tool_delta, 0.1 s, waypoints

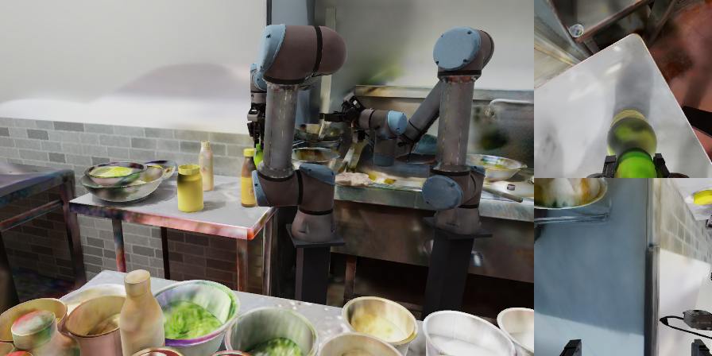R 240 176 1460, -69 0 72, -72 0 -69, 88. L -25 306 1461, 0 100 0, 67 0 -74, 34. Camera 539, 0 29 96, 100 -1 0

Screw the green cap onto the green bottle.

R500500500502500501500 L499501499499500560466
